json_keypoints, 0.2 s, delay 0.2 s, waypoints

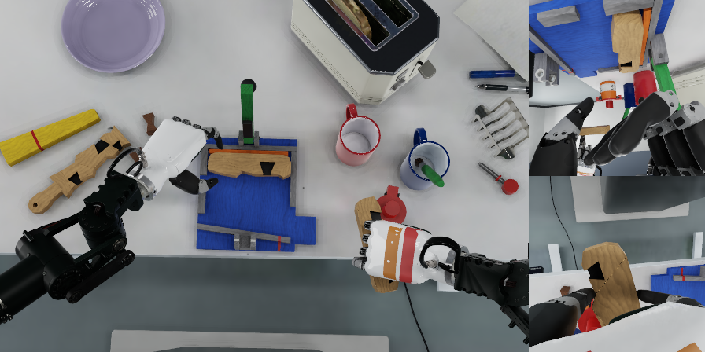R 283 -214 166, -10 12 -99, 6 99 11, 40, tips -51 103 197, -57 161 213, -54 106 159, -75 108 152, -95 111 146. L 448 51 112, -6 -78 -62, 99 -14 9, 50, tips 34 102 189, 37 183 197, 42 129 142, 58 138 132, 77 145 123. Camera 166 -37 1260, 22 1 -97, 3 -100 0
{"right": {"points": [294.4, -228.5, 284.9, 280.8, -244.0, 162.9, 284.4, -184.8, 169.6], "thumb": [-51.0, 102.6, 196.7], "index": [-57.2, 161.4, 213.1], "middle": [-54.5, 106.2, 158.5], "ring": [-75.0, 107.6, 151.6], "little": [-95.5, 111.2, 145.7]}, "left": {"points": [455.2, 145.1, 186.7, 482.8, 46.3, 115.4, 414.0, 56.1, 109.2], "thumb": [33.6, 101.6, 188.7], "index": [37.4, 182.6, 197.0], "middle": [42.2, 128.8, 141.8], "ring": [57.6, 137.9, 132.1], "little": [77.0, 145.4, 122.8]}}

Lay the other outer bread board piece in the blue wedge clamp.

{"right": {"points": [292.8, -195.5, 295.5, 284.0, -191.6, 175.5, 283.0, -171.8, 177.9], "index": [-57.2, 161.2, 213.1]}, "left": {"points": [453.3, 150.9, 222.5, 475.2, 51.4, 148.7, 402.4, 69.9, 140.8], "thumb": [33.8, 102.9, 188.7], "index": [37.6, 181.3, 197.0]}}
